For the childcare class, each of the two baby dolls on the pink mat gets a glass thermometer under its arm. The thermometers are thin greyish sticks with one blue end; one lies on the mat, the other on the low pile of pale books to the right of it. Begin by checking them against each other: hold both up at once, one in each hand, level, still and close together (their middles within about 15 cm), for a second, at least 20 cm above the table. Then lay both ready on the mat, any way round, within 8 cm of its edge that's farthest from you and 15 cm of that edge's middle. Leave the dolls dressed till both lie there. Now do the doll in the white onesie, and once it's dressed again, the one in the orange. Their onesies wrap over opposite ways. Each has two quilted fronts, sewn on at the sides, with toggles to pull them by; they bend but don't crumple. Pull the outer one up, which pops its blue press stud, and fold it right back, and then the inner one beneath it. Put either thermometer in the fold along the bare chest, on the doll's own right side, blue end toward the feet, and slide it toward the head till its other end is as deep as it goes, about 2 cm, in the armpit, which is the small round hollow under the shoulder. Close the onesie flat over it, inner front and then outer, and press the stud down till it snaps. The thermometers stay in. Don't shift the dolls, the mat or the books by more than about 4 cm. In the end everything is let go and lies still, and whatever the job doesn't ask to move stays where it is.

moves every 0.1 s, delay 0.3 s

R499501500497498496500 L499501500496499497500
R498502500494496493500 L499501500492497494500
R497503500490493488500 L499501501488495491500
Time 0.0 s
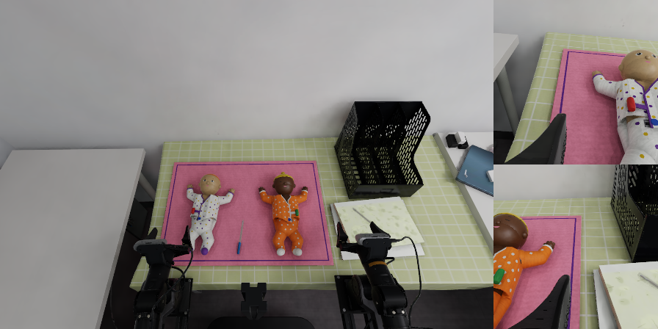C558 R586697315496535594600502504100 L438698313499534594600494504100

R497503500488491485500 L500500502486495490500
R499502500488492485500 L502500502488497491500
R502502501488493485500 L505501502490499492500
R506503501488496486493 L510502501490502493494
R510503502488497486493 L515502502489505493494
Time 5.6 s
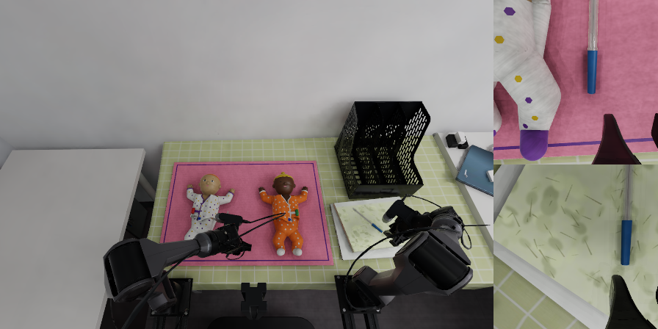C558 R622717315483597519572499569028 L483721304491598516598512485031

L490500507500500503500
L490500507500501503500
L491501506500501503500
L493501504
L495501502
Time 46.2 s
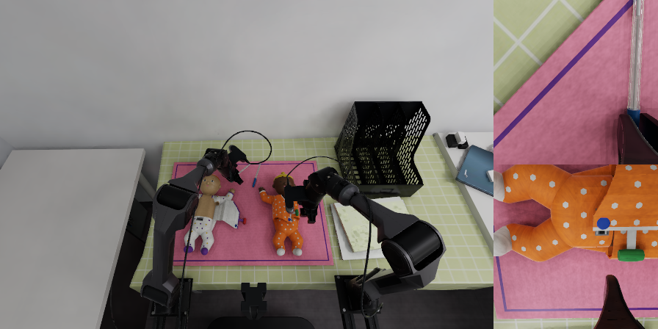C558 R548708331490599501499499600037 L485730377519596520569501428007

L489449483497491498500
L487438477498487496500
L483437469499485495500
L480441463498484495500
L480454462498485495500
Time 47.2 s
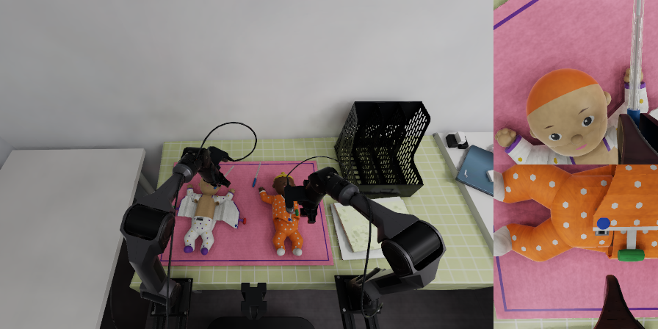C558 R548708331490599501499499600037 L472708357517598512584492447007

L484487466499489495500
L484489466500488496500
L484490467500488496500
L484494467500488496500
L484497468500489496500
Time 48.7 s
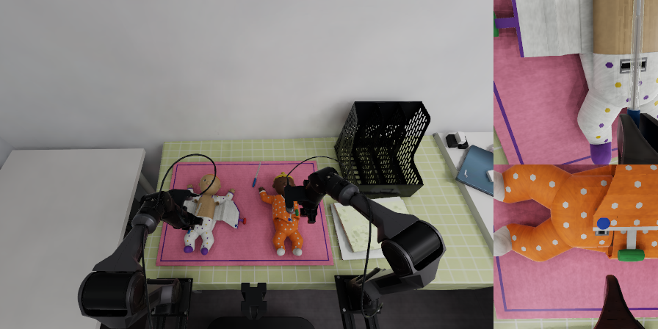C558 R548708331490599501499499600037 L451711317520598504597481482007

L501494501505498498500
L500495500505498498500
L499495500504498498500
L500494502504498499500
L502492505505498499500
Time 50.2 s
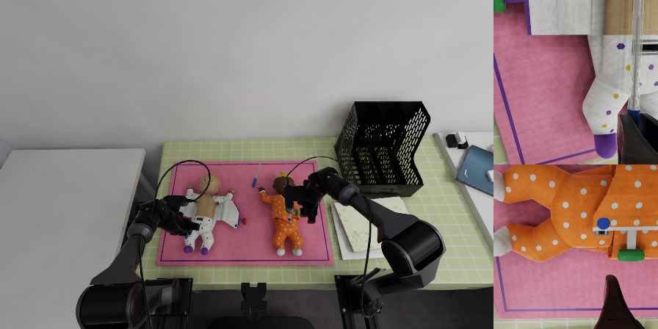C558 R548708331490599501499499600037 L449712314521598507597480486007

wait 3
L495501501497501501509
L489503502495501503500
L485505502493502504500
L483508500491503505500
L488507497492503504500
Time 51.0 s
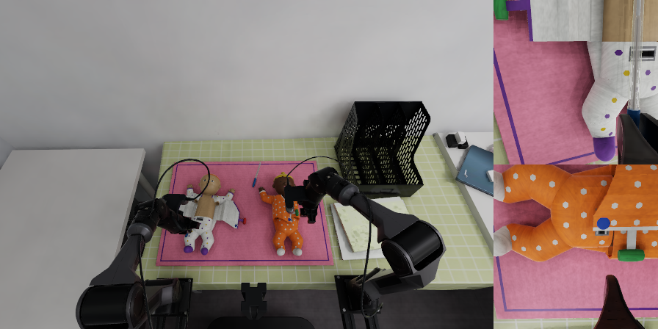C558 R548708331490599501499499600037 L449711316521597509597480487008

L493505496494503502500
L496507495495502501500
L497509495495502501500
L498513495494502501500
L498515496493502501500
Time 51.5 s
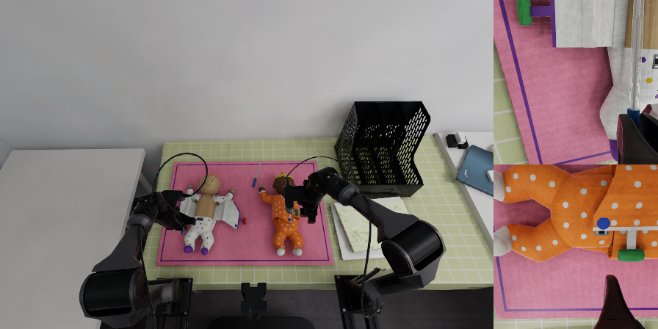C558 R548708331490599501499499600037 L445712318517598504598483487008

L498516496493502502500
L498515497494502502500
L498510497496502502500
L498507497497502501500
L501505499497502501500
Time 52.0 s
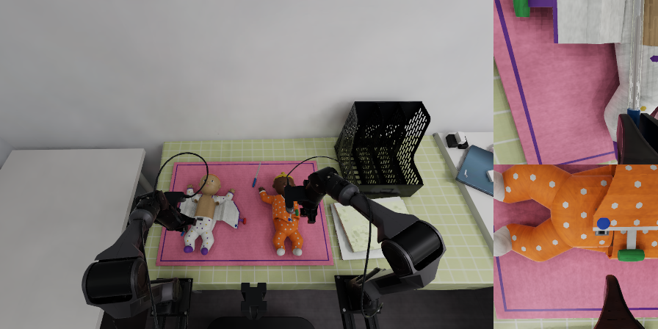C558 R548708331490599501499499600037 L444716317517598498598483488008

L503504502497503501500
L504503507498503501500
L503502509498502501500
L502502510
L501501510
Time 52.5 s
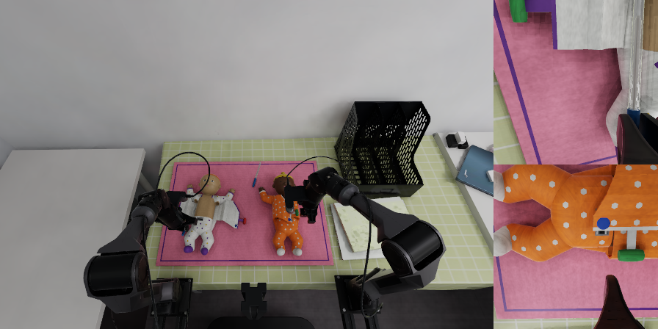C558 R548708331490599501499499600037 L445717318517599496598483487008

L500502506497501501500
L500502504497502501500
L501503503497502501500
L501503503497502501500
L500503501497501501500
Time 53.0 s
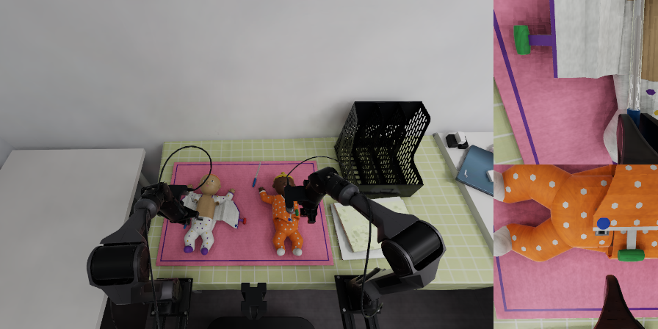C558 R548708331490599501499499600037 L445717324516599498598483486008

L500503502497501501500
L500503503497501501500
L500503503497501501500
L500503501497501501500
L500503499
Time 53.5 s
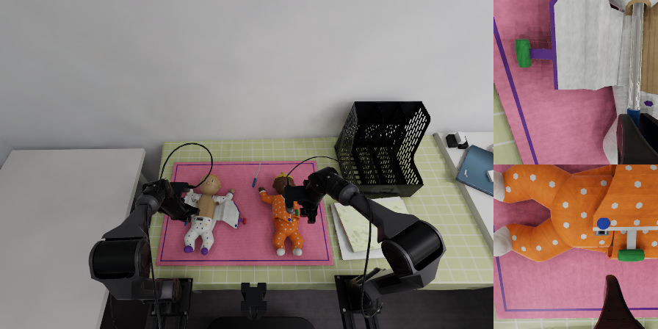C558 R548708331490599501499499600037 L446717326516599497598483486008

L500503497
L500503497
L500503497
L500503498
L500502498
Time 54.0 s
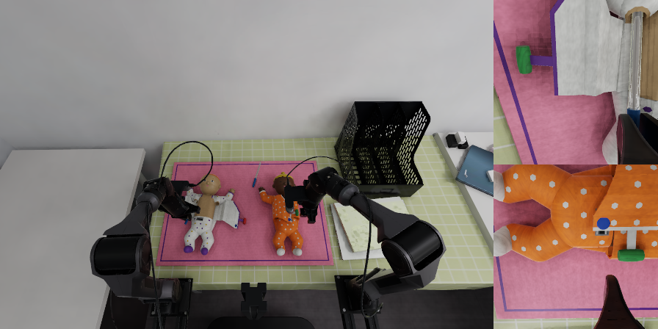C558 R548708331490599501499499600037 L446717327516599497598483487008

L500502497
L499501497
L499501498
L500501498
L500500498
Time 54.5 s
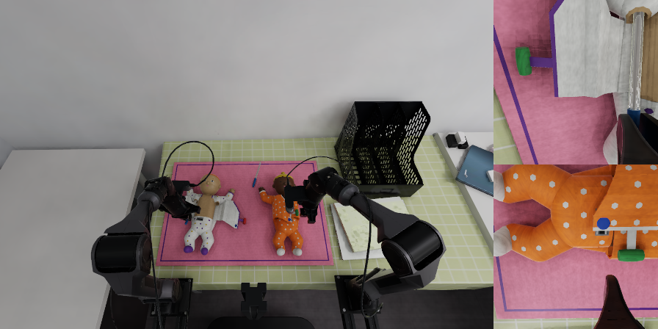C558 R548708331490599501499499600037 L446717327516599495598484486008

L500500498
hold
L500502501503500499500
L501505503506499499500
L501505504507499499500
L502505506509498498500
L502504508512498498500
L502502508511498498500
L501499508508499499500
L501497507506499499500
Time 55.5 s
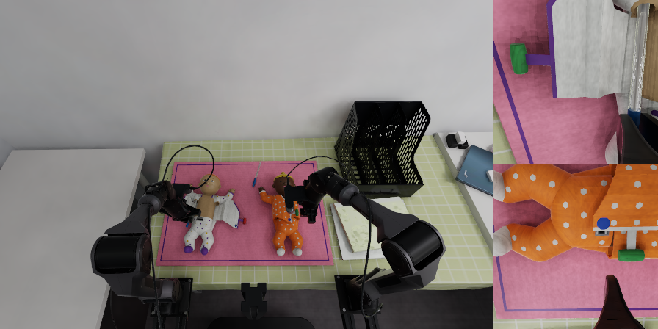C558 R548708331490599501499499600037 L446720326516599498598484486008

L500496507505499499500
L500496506505499499500
L500496506504499500500
L500497505503499500500
L500498504
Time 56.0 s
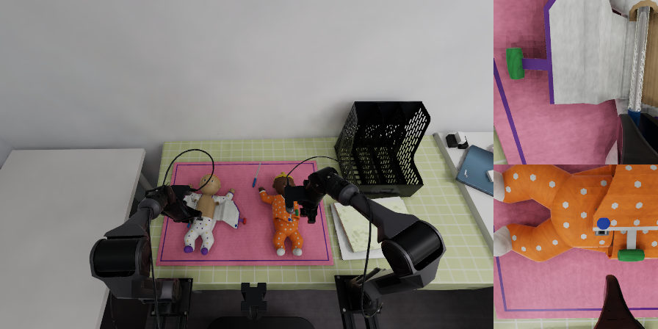C558 R548708331490599501499499600037 L447721327517598503598483486008

L500498504
L500498503
L500498503
L500499502
L500499502
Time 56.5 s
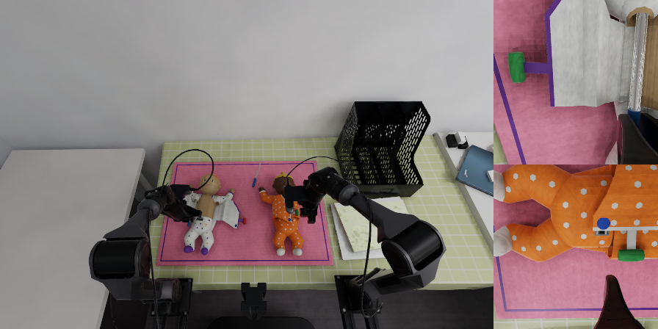C558 R548708331490599501499499600037 L447721328517598505598484486008

L500499502
L500499502
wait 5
L500499501501500500514
L500499501501500500508
hold
L500503495
L500503495
L500503495
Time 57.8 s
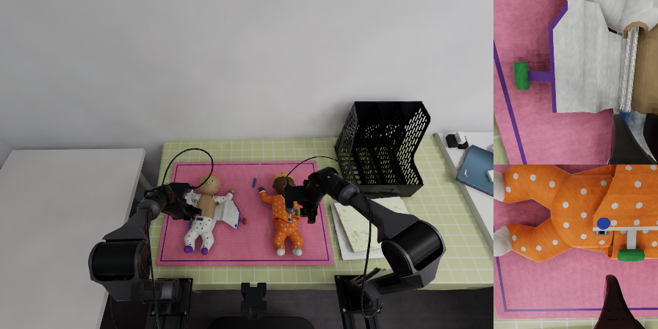C558 R548708331490599501499499600037 L447720330517598509598484486017

L500503495
L499495495498502500500
L499488496498503500500
L496482499499506501500
L493478503501509502500
L491484504503516504500
L490490504503521505500
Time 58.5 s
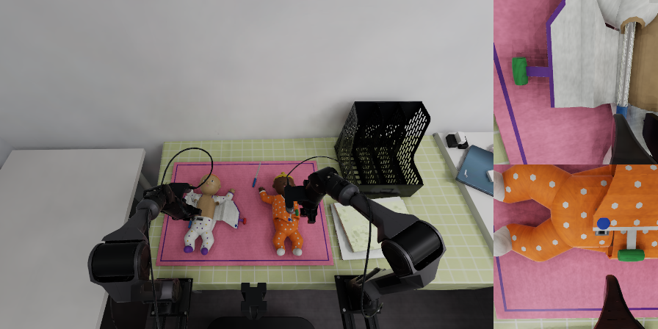C558 R548708331490599501499499600037 L447718329518598507597483485016

L488497506503524506504
L486500507503525506500
L485503508503525506505
L486505507502526506500
L487505507501526505500
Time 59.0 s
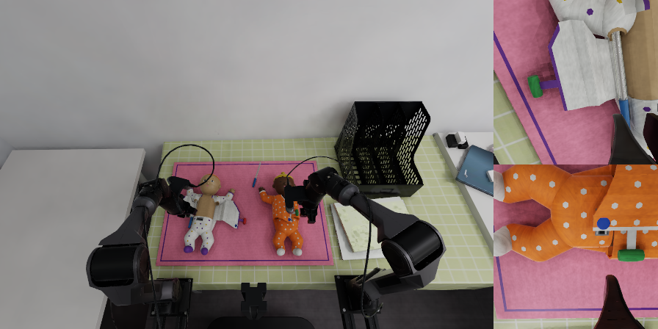C558 R548708331490599501499499600037 L444713331515599507592489463018

L487505507501526505500
L487504507501526505505
L487504506501526505505
L487505506501525505500
L487505506500525506500
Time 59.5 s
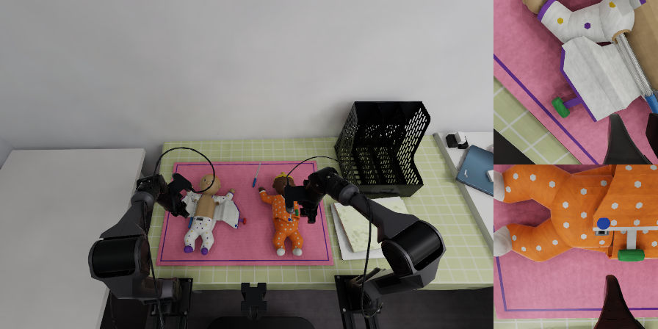C558 R548708331490599501499499600037 L439714334511599506575496433023

L488505507500525506500
L488504507501526505500
L488504506501526505506
L488505506501526505506
L486505508500525505505
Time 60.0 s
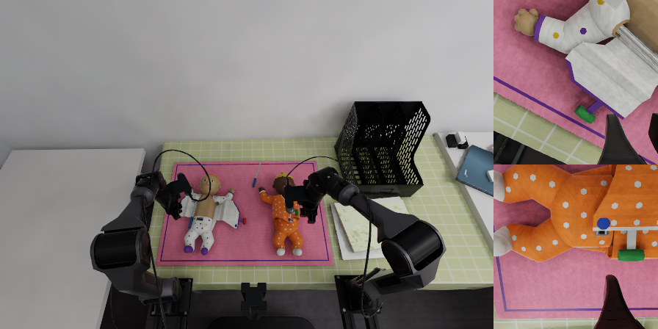C558 R548708331490599501499499600037 L435716337507600505548501412026

L486505508500523505500
L488504507500518504500
L489504506500516504500
L490504506500516503500
L490504507500517504500
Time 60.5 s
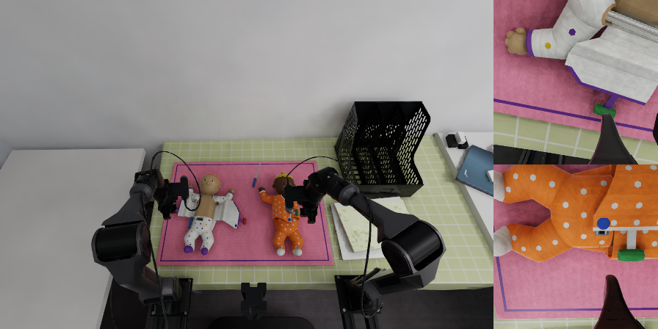C558 R548708331490599501499499600037 L431717339504600504517503401033

L490504507500517504505
L490504507500517504505
L492503505500512503500
L494502504500507502500
L496502503500503501500
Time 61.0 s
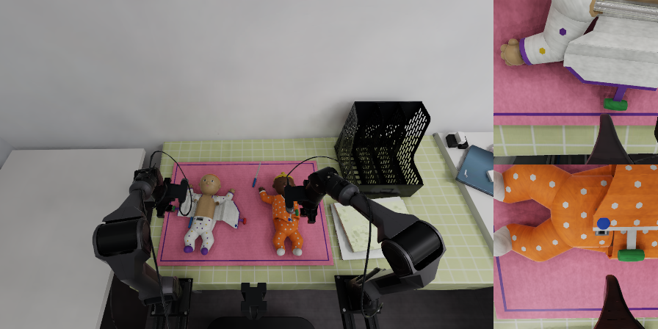C558 R548708331490599501499499600037 L429718340501600503495503400037

L496502503
L497502502
L497502502
L498501502
L498501501
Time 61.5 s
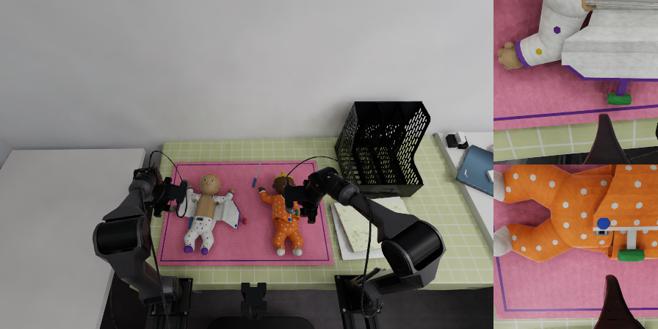C558 R548708331490599501499499600037 L427718341500600503488503401038

hold
hold
hold
hold
hold
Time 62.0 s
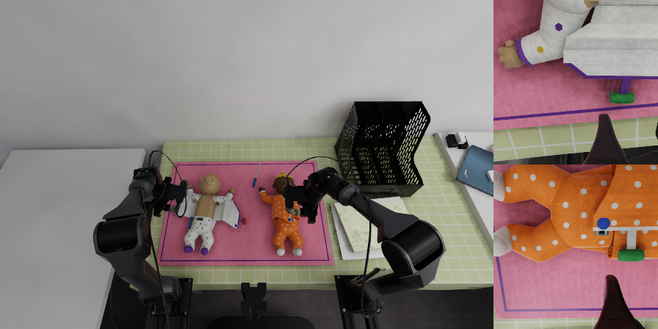C558 R548708331490599501499499600037 L427719341500600503487503401038

L501506500
L502512500
L503519499
L504523497
L504522497
L503519498
L504512498
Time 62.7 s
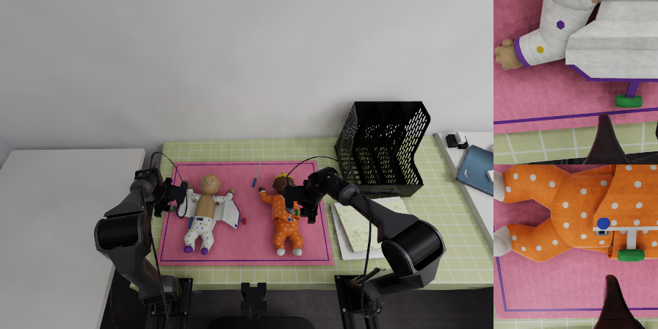C558 R548708331490599501499499600037 L426722342500600504487504401038

L504506498
L504503497498500500494
L504502497498500500494
L504501497499500500489
L504501499499500500489
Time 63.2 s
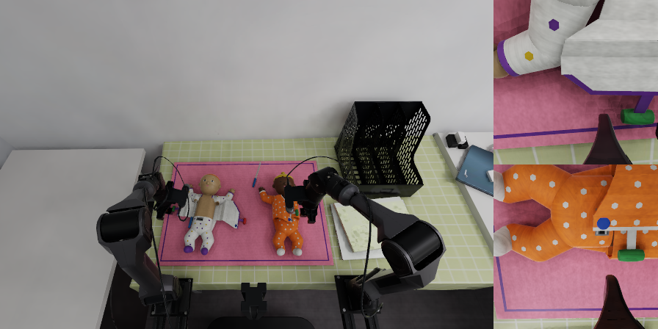C558 R548708331490599501499499600037 L426728342499600504487504401037

L503501499499500500489
L502500499500500500489
L502499500500500500489
L501499500500500500489
L500499500500500500494
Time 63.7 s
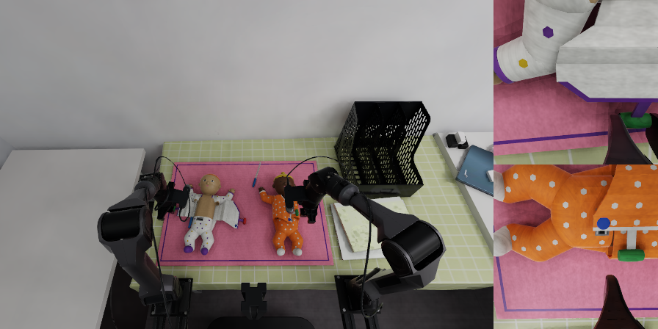C558 R548708331490599501499499600037 L427728341499600502486502401021

L500499501501500500494
L501492500501500500494
L502485500500500500504
L509468499
L516454499
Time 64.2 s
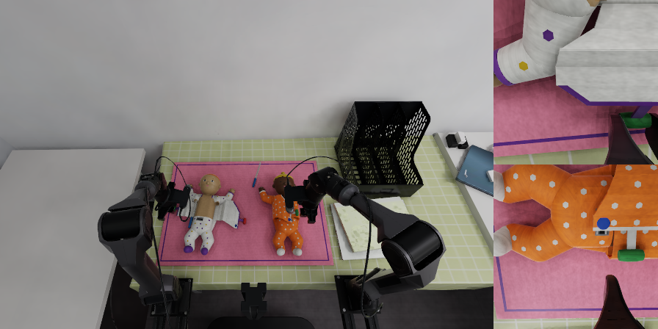C558 R548708331490599501499499600037 L427728341499600502487502401021

L529451497
L538453496
L543467496
L543478496
L538487496
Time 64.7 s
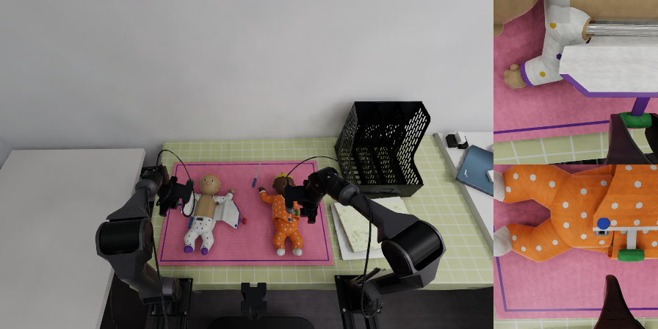C558 R548708331490599501499499600037 L434715340499600501487501401021

L536497497501500499500
L537505498
L533508498
L528515498
L524520499
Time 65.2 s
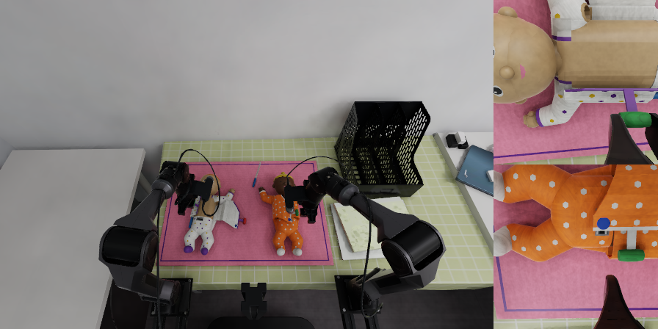C558 R548708331490599501499499600037 L451709338499600501487501401021

L518521499
L514519500
L507512501
L505506501
L504502501501500499516
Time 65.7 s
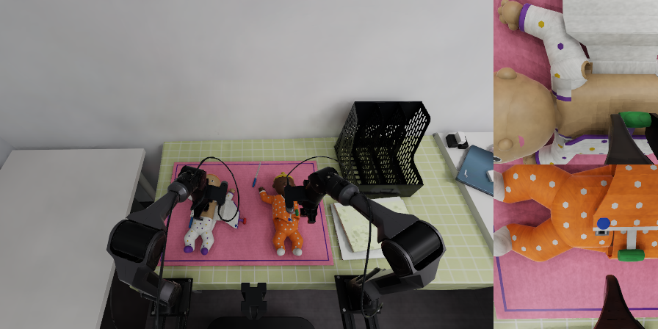C558 R548708331490599501499499600037 L462715337499600502487502401021

L504501501501500499516
L503501501500500499509
hold
hold
hold
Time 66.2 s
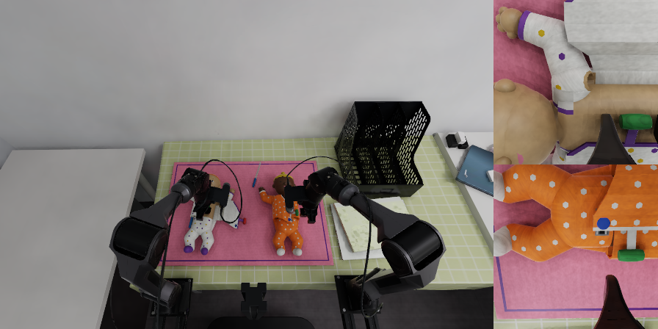C558 R548708331490599501499499600037 L463717338499600503486503401035

L500494500
L500487500
L503481499
L506477498
L518483495
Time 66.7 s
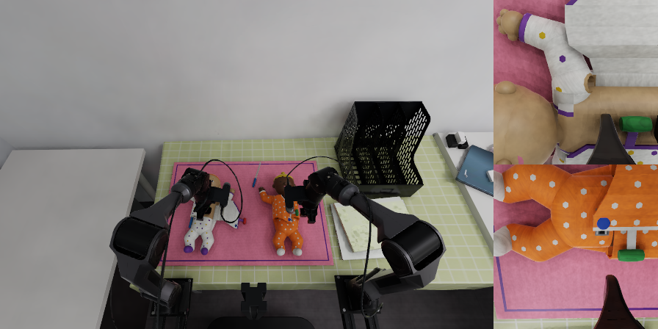C558 R548708331490599501499499600037 L464717338500600503487502401035

L528491492
L536497489
L539501489
L540504489
L540506490
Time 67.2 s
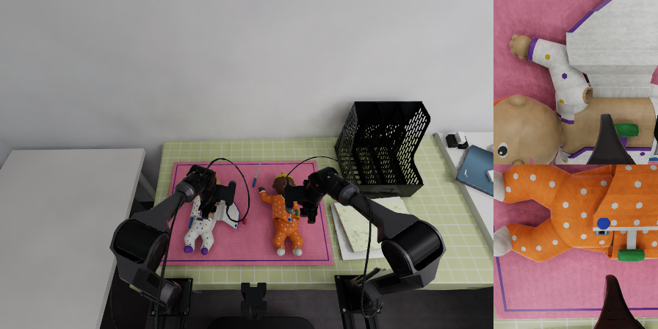C558 R548708331490599501499499600037 L470712336500600503486503401035

L536505492
L531504494
L524503496
L518505498
L514506499
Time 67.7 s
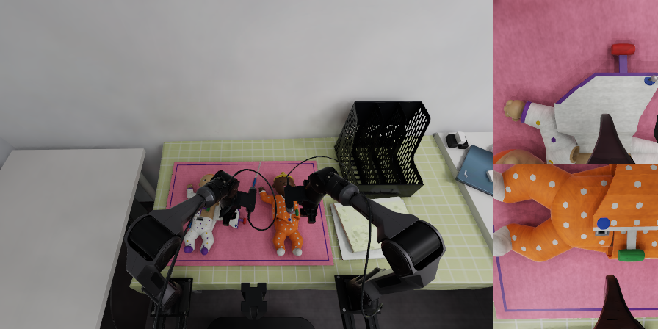C558 R548708331490599501499499600037 L487715331500600501486501401035

L511506500
L509505501
L506502502
L504503503
L502504504
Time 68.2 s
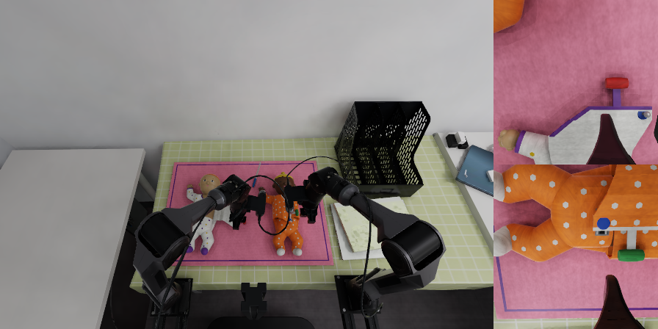C558 R548708331490599501499499600037 L493718329499600501487501401035

L501506504
L500507503
L499506502
L499504501
L499502501
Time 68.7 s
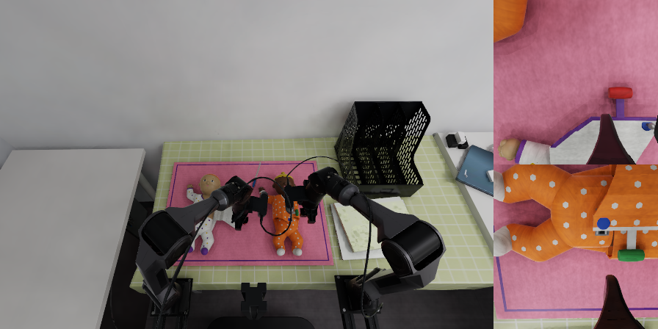C558 R548708331490599501499499600037 L495720330500600502487502401035

L498501501
hold
hold
L500506500
L503511499501500500500
L504518499
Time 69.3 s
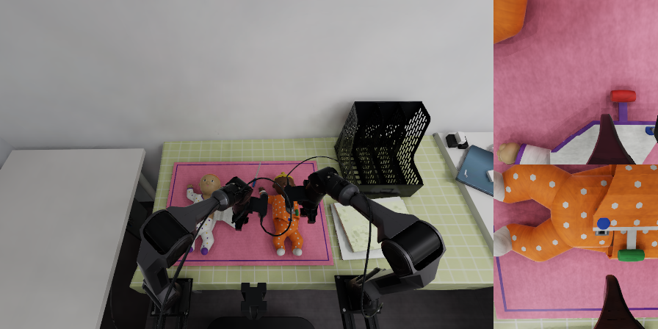C558 R548708331490599501499499600037 L495721330500600502487502401035

L504521499
L503520500
L502517500
L501510500
L500504500
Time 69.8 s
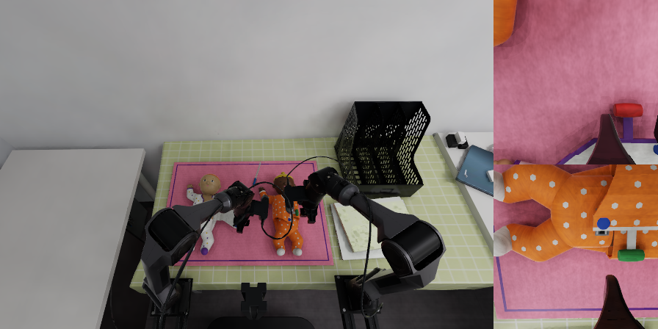C558 R548708331490599501499499600037 L496727329500600502487502401035

L500501500501501500494
L500500500501501500494
L500500500501500500489
L500499501501500500489
L500499501500500500489
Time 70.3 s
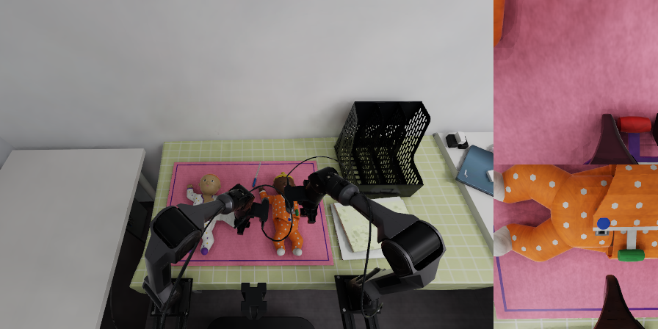C558 R548708331490599501499499600037 L496730329500600503487503401032

L500499500500500500489
L500499500500500500489
L500499500500500500494
L500499500500500500494
L499492500500500500494
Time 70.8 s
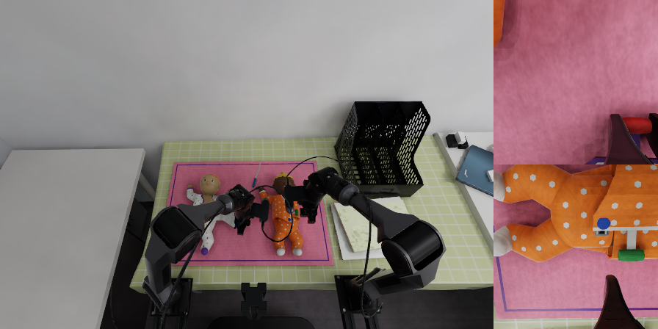C558 R548708331490599501499499600037 L496730329500600503487503401021

L498485500500500500504
L495468502
L490453502
L481446503
L473445504
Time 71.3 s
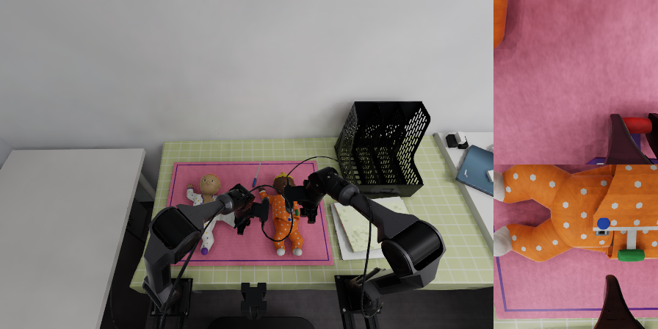C558 R548708331490599501499499600037 L496728329500600503487503401021

L463452506
L456458507
L453471508
L454481508
L460489507
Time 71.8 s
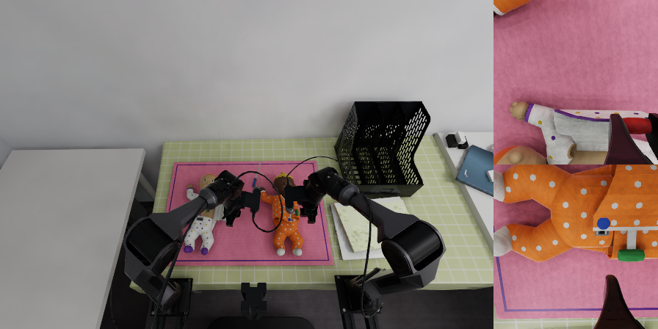C558 R548708331490599501499499600037 L487709331499600503487503401021

L461496507
L460501507
L463504506
L466512506
L468518506
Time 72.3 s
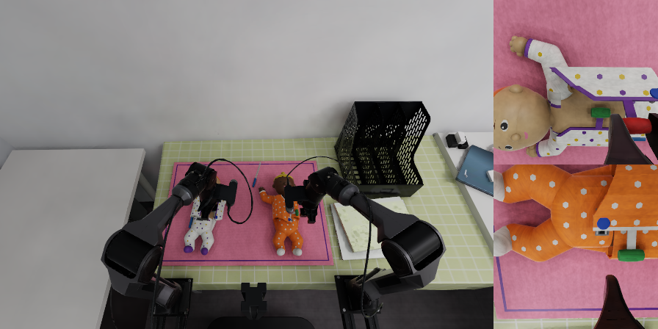C558 R548708331490599501499499600037 L468703333498600503487502401021

L472519505
L478521504
L482523504
L487522503
L491520502
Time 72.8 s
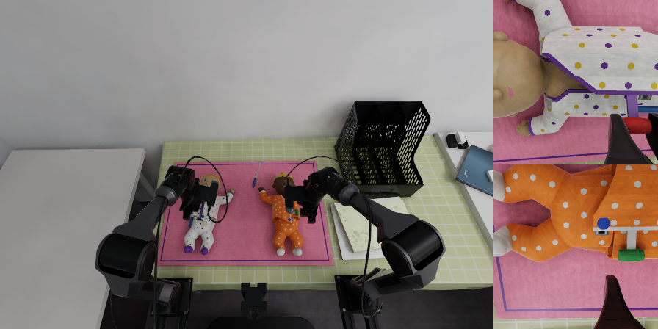C558 R548708331490599501499499600037 L454708334499600503487503401021

L495513501
L498507501
L499503501500501500516
L500502501500501500516
L500502500500501500509
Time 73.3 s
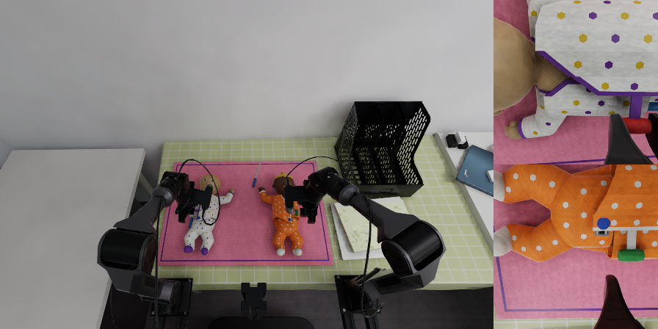C558 R548708331490599501499499600037 L449715335499600503487503401021

L499502500
L499502500
hold
L500494500
L500487500
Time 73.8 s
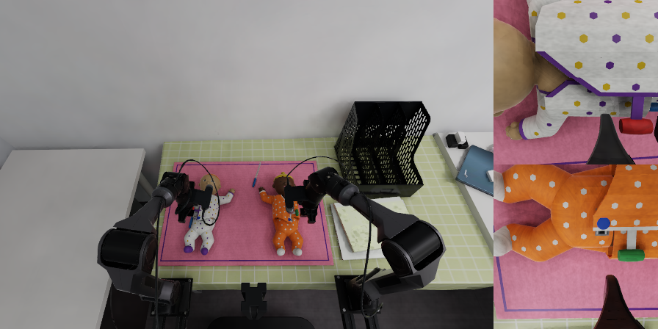C558 R548708331490599501499499600037 L449716335499600504486504401035

L502481498500499500496
L504476496
L509480491501499500489
L511486489501499500489
L512491488501499500489
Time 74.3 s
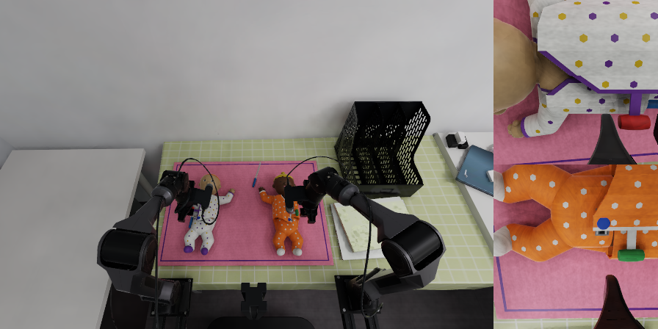C558 R548708331490599501499499600037 L449714335499600503486503401033

L510494488500499500489
L507495490500500500492
L506496491500500500492
L506496491500499500493
L507496491500499500495
